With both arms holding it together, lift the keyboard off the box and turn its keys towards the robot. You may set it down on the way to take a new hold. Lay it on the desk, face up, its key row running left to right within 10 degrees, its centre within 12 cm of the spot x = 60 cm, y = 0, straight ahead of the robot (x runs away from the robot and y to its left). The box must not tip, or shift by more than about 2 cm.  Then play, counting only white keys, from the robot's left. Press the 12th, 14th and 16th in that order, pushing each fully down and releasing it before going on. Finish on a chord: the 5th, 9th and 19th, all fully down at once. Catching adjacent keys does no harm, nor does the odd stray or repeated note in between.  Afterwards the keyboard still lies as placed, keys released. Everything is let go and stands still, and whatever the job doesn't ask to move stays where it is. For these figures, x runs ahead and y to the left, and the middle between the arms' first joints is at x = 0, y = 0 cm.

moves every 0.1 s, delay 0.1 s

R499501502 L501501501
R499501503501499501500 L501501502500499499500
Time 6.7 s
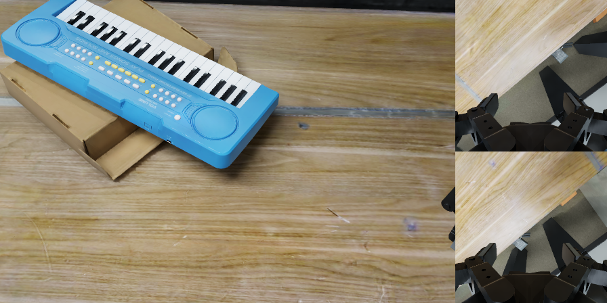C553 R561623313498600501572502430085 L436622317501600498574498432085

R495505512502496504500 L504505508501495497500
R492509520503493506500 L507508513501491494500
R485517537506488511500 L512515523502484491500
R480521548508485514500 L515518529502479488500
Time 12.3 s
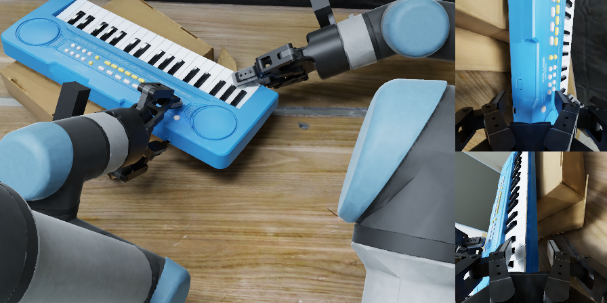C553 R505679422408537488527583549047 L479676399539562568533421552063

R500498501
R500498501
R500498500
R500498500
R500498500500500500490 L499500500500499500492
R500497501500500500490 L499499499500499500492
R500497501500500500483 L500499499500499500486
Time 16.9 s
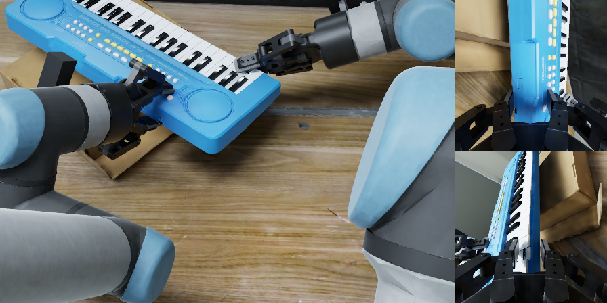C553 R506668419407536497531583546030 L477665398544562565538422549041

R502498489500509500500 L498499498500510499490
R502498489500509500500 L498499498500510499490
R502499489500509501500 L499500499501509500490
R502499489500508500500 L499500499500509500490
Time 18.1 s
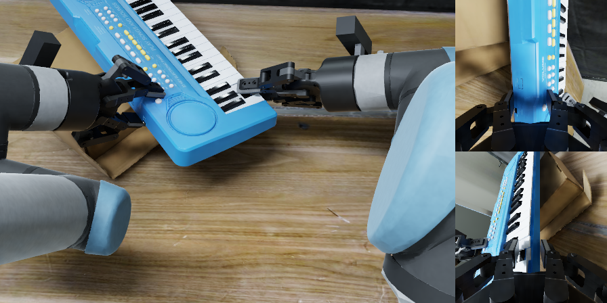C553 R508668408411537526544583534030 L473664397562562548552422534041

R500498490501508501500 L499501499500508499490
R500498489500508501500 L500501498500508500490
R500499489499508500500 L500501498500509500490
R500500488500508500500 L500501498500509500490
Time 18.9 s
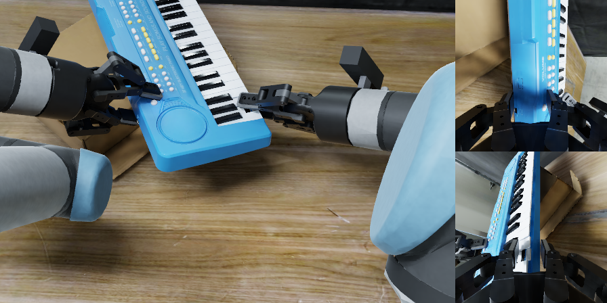C553 R508667400418537544550583524030 L472664397571562534558421522041

R498500485500510501500 L500502499499511500490
R498501485500510500500 L500502499500511500490
R497500484500511500500 L500502498500511499490
R497500483500511500500 L500502498500512500490
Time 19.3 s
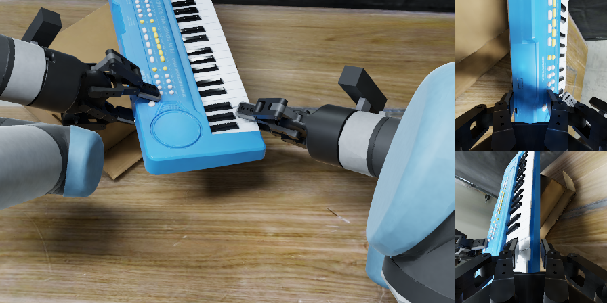C553 R508667395425537555553583517030 L472664397575562524560422515041

R497500483500512500500 L500501498500513500490
R497499483500512500500 L501501498500513500490
R496499483500513500500 L502501498500513499490
R496499482500513500500 L502501498500513499490
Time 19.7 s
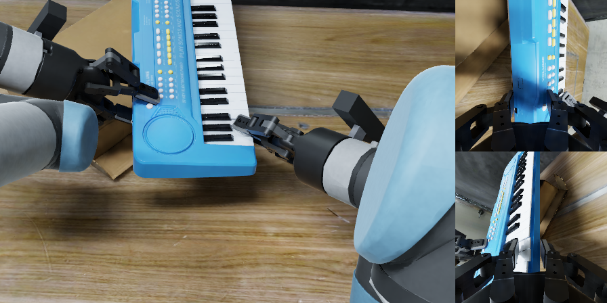C553 R507668390434537565555583509030 L472664396577562512562422505041

R496499482501512500500 L502501498500513500490
R495498482501512500500 L503501498500514500490
R495498483501512500500 L503501498500514500490
R494499483500513500500 L503501498500514499490
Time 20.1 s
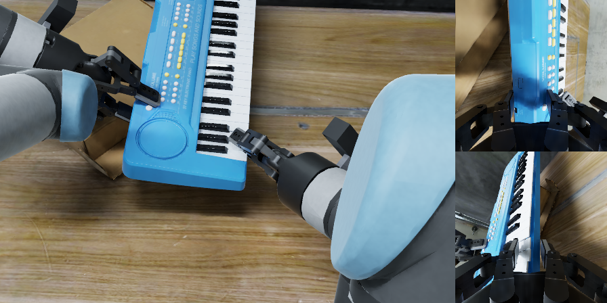C553 R506668383446537575556583500030 L472664396578562499562422495040

R494498483500513500500 L503501497499513499490
R494498483500513500500 L504501497499513499490
R494498483501513500500 L505501497499513500490
R494499483501513500500 L506501497500514500490
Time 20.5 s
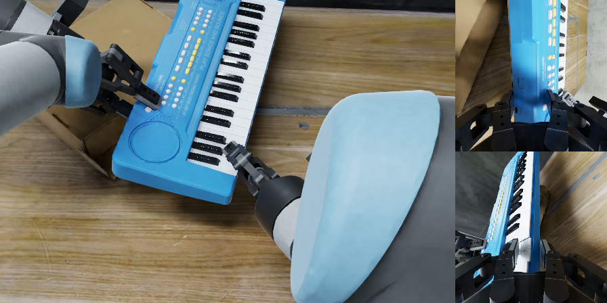C553 R504668378459537583555583490030 L472664395577562486560422485040

R493499483501513500500 L506501497500514500490
R493499483500513500500 L506502496500514499490
R493499483500513501500 L506502496500513499490
R493499483500513501500 L507502496500514500490
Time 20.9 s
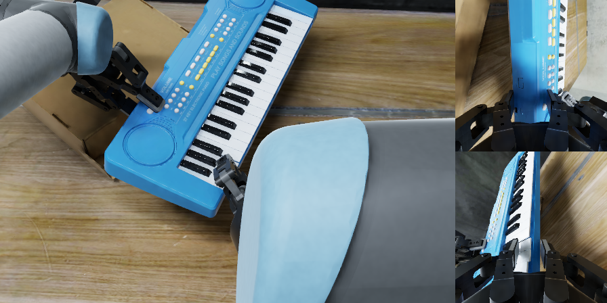C553 R502668372474537589553583481030 L474664394574562473557421475040

R492499484501513500500 L507502496500514500490
R492500484501513500500 L507503495500514500490
R492499484501513500500 L507503494499514500490
R491499484500513500500 L508503494499515500490
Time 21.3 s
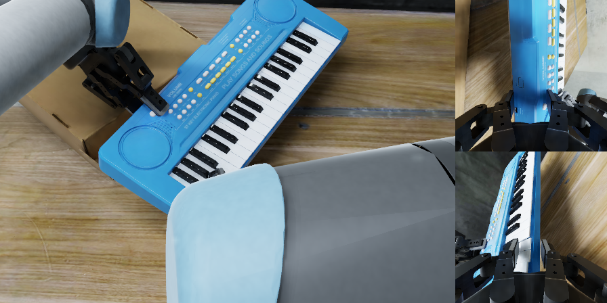C553 R499667366490537592549583472030 L475664393568562461552421466040

R491499485500514500500 L508503494500515500490
R490499485501514500500 L508503494500515500490
R490499486501515501500 L508502493500515500490
R489499486501515500500 L508503493499516500490
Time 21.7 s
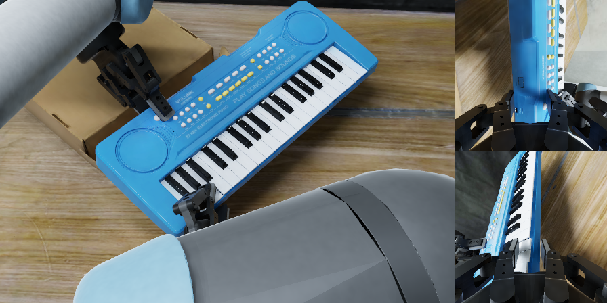C553 R496668360506537593543583464030 L478664391560562449544421457040

R490499486501515501500 L508503492500516500490
R490499486501515500500 L509503491499516500490
R490499487500515501500 L509503490500516500490
R489499488500515500500 L508504491499515500490
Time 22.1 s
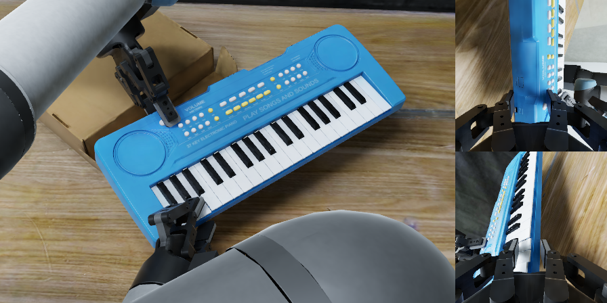C553 R492668355524537590536583457030 L480663389549562439535421449040

R490499489501515500500 L508504490499515501490
R491498490501513500500 L507503491499513501490
R492499491501512501500 L507503491500513500490
R492498493501511501500 L506503491499511500490
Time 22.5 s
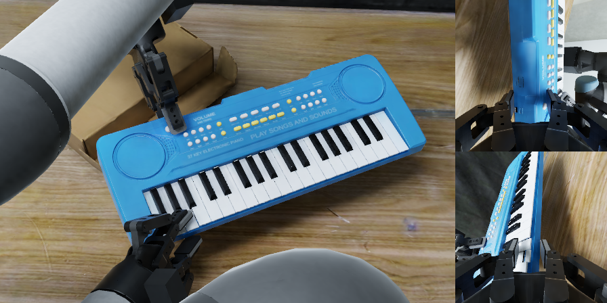C553 R488668350539537584528583451030 L483664386537562431526422444040

R493498493501511501500 L506503492499511500490
R494497494501510500500 L505503492499509501490
R494497495501509500500 L505503492499509500490
R495497496501508500500 L504503493499508500490
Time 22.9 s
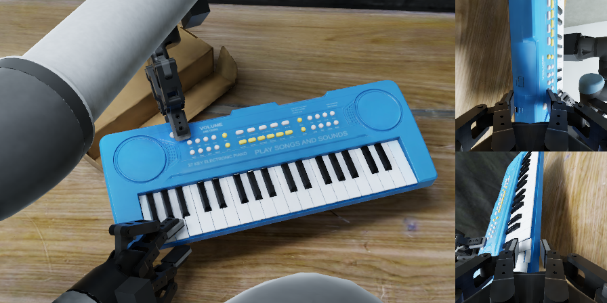C553 R486668347550537578521583448030 L485664383528562427519422441040

R495497496501507501500 L504502493499508500490
R496497496501507501500 L504503493499508501490
R495498497501508501500 L503503493500508501490
R496501497501508500500 L503507493499507500490
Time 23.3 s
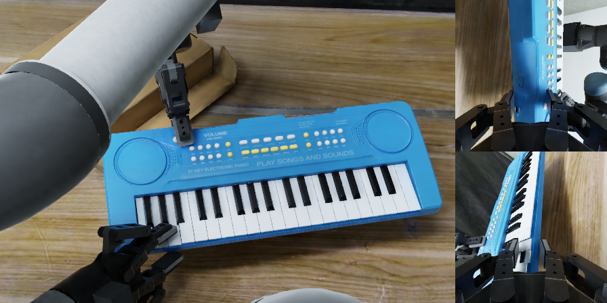C553 R484668345557537574516583446030 L486664381521562424513422439040

R496504498501507500500 L502509494499506500490
R497509498501506500500 L503514494499506500490
R496513498501506500500 L503518494499507500490
R496518498501507500500 L503523493499507500490
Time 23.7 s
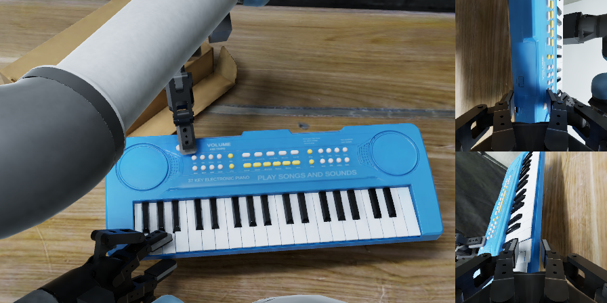C553 R482671344563537569512583445030 L487667380515562423508421439040

R496521498500507500500 L502526493499507500490
R497523498500506500500 L502527493499506500490
R497524498500505499500 L502528494498506500490
R498516500501503499500 L501519496498504500490
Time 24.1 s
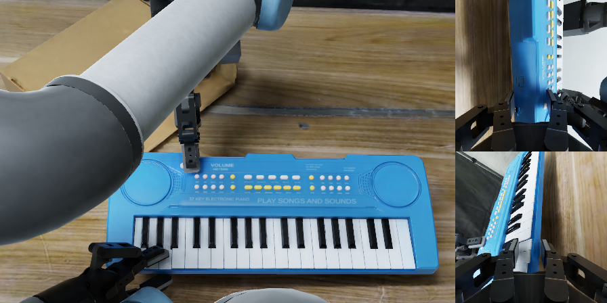C553 R480679342568538563507582443030 L489675378509561422503421439040

R499507501 L500510497
R501500502 L499503498
R501500502 L499503498
R501500502 L499503499
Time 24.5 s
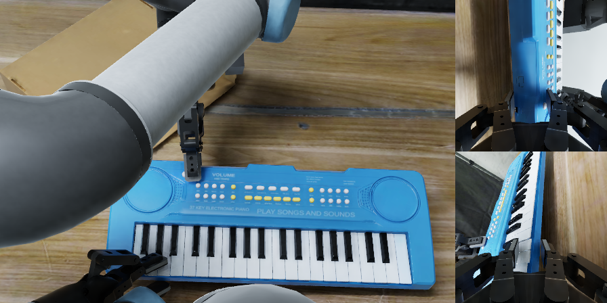C553 R480682342569537562506582444030 L489678377507560421501420439040

R501500502 L499503499
R501500502 L499502499
R501500502 L499502498
R501500502 L499502499
R501500502 L499502499
R501500502 L499502499
R501500502 L499502499
R501500502 L499502498
R501507501500501500500 L499509498
R500514501500502500500 L500516497499502501490
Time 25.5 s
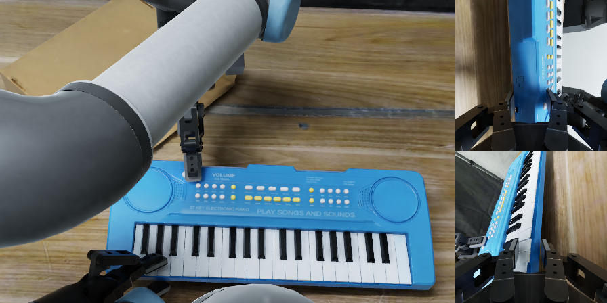C553 R480682342569537562506582444030 L489678377507560421501420439040

R500516501 L500517497
R500513501 L500514497
R501508501 L498509498
R501505501 L498507498
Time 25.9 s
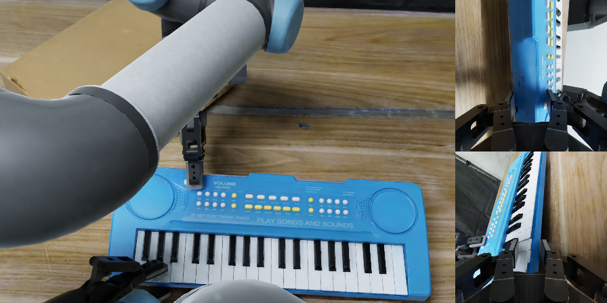C553 R479687342570538561505582443030 L489683377506560421501420439040

R501502501 L498504498
R501502501 L498503498
L498503498
L498503498
L498503498
L498503498
L498503498
L498503498
L498503498
L498503498
L498503498
L498503498
L498503498
R501500502500501500509 L498505497499500500514
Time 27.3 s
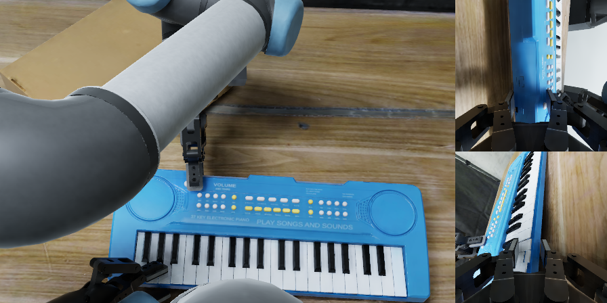C553 R479688342570538561505582443030 L489683377506560421501420439040

R501498503500501500509 L498507496499500500513
R501498502500501500508 L498511496500500500513
R501497501 L499512497501500500507
R501497495 L499508500506500501500
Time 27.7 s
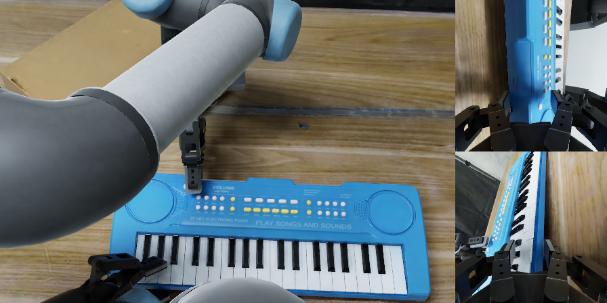C553 R479687342570538560505582443039 L489686376506560421501420439053

R500496491 L499501503510501501500
R500496487 L499495506514501502500
R501496487 L499493507515500502500
R501493489 L500488506513499501500
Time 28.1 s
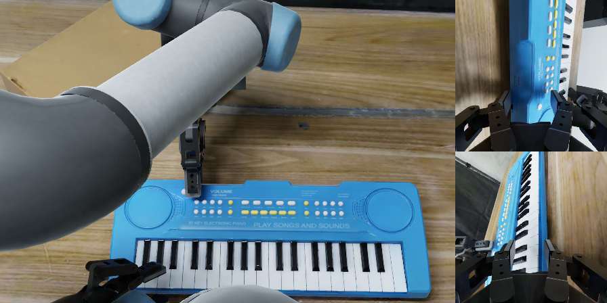C553 R479686339570537560505582444039 L489687378505570429501429430052

R501490491 L500484504510500501500
R500484494 L500479503505500500500
R501480495 L499477501
R502477497498497500500 L499475501
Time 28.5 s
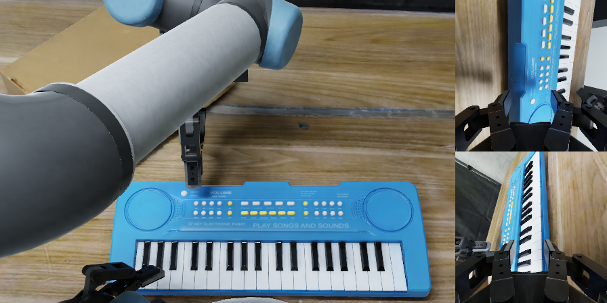C553 R479682337570537560505582444039 L489682379504577437502437423052

R503476498497495499500 L499475501
R508482501492487499518 L499480501501499501511
R512487503488482499518 L499486500502498501511
R517496504483474499518 L496492494503492503500
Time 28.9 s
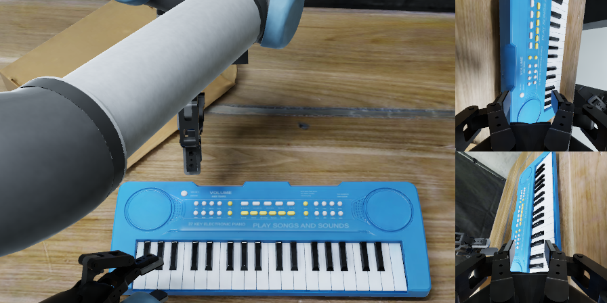C553 R481674337564541565511579440045 L489675379504578437503437422059

R513498504487480499506 L497495494503493502493
R516500505484474499500 L495497490503489504493
R519500507480468499500 L493498485506483506495
R524500508475459498500 L489498476508473510500
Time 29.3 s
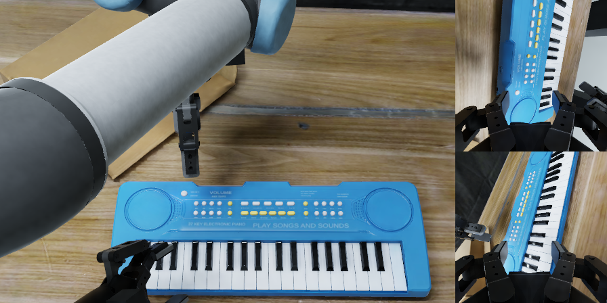C553 R486673338543554572531566432057 L487674377508580441514440421057

R524500508475458498500 L487498472510468511500
R525499506475459498500 L486498471510466512500
R525499506475459499500 L485498470511466512500
R525500506475460499500 L485498470510466512500
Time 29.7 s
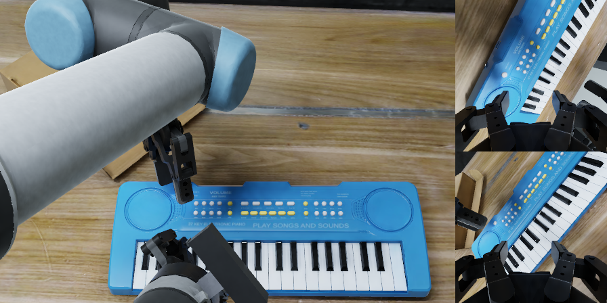C553 R495673341507577564567544440057 L483674367516588456552455427057

R525502506475460499500 L486499471510466512500
R526503505475460498500 L486499471510466512500
R525506505476461499500 L486500470511466513500
R524509505477462499500 L485501470511466513500
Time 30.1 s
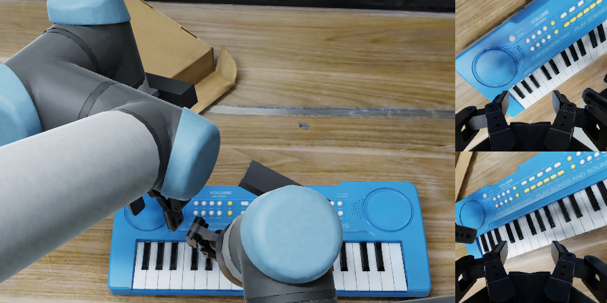C553 R504674343482593533591528470057 L477674357517596476584474452057

R519511504482469499500 L486504471510467512500
R515511503485475499500 L486507472509469511500
R509510501491486500500 L488508477508475509500
R505508501495493500500 L490508481507479508500
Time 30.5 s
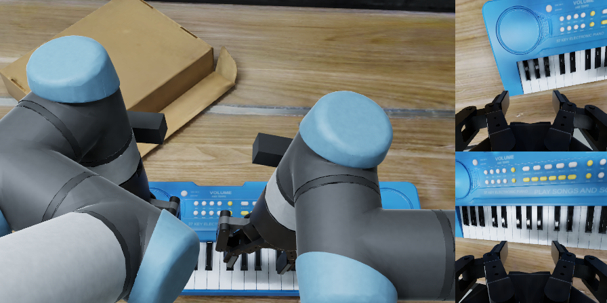C553 R510677344476597503597524500057 L472675346508599494599491488057

R502505500 L494506489504488505500
R501503500 L497504493502493502500
L499501498
hold
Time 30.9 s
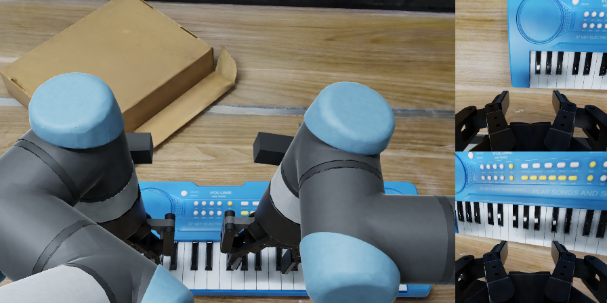C553 R511678344476597500597524503057 L470677343503600500600497503057

R500502500
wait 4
R496504498499503500500
R491508496500506500500
R492513496500505500500
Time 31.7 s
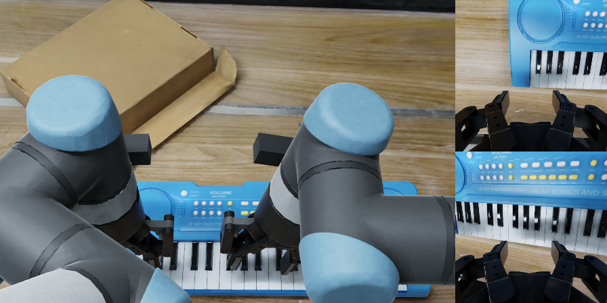C553 R510679344476597500597524501057 L470677342503600500600497503057

R496516498
R500516499
R500514499
R500510498
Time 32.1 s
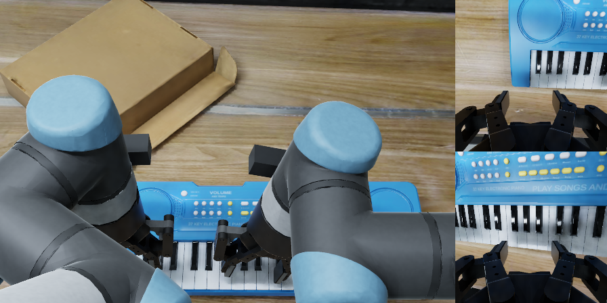C553 R509684344476597501597524498057 L470677342503600500600497503057

R500508498
R500507498
R500507499
R500507499
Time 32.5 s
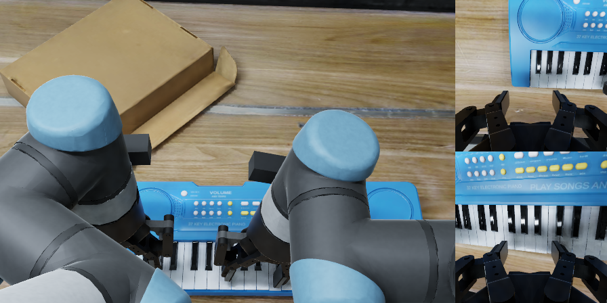C553 R509687344476597501597524498057 L470677342503600500600497503057

R500506499
R499504498
R499502498
R500494498
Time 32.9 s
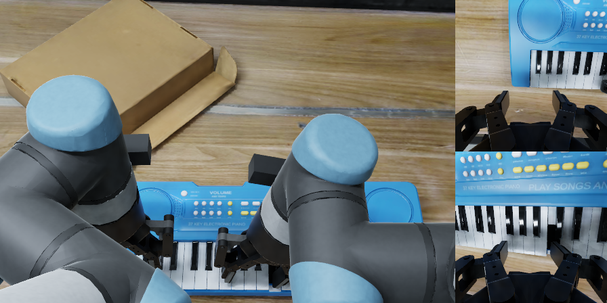C553 R509688344476597501597524498057 L470677342503600500600497503057

R500486498
R513485499
R526489500
R526498500
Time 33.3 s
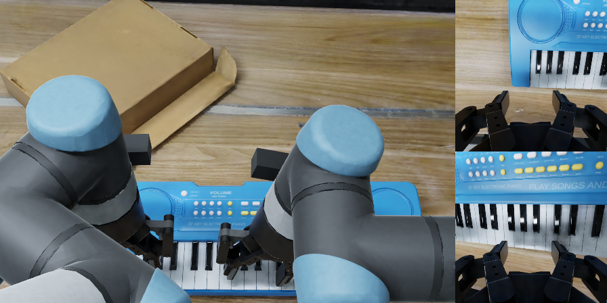C553 R511685343476597500597524498057 L470677342503600500600497503057

R516504500
R505508499
R502507499
R500506498
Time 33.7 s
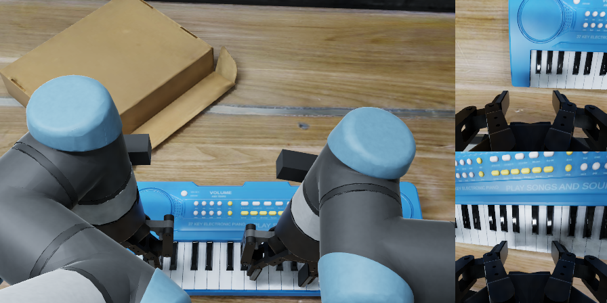C553 R517686343476597501597524498057 L470677342503600500600497503057

R500506499
R500506499
R500506499
R500504498
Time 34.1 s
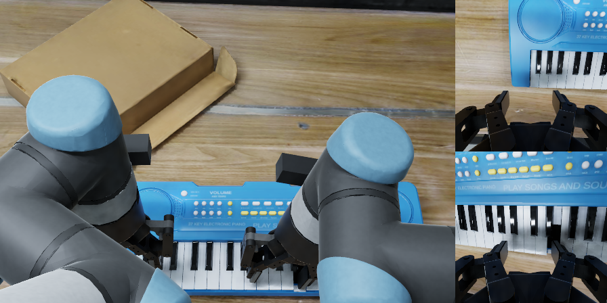C553 R517688344476597501597524498057 L470677342503600500600497503057

R499503498
R499494498
R500486498
R513484499
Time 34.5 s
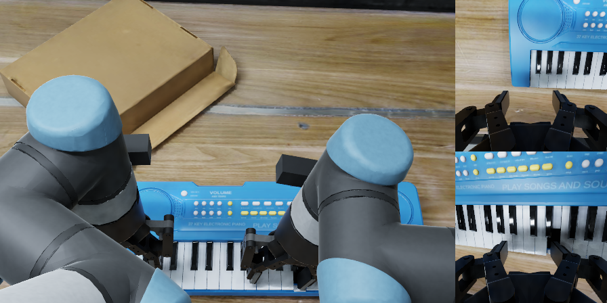C553 R517687343476597501597524498057 L470677342503600500600497503057

R526488500
R525498500
R516505500
R505508499
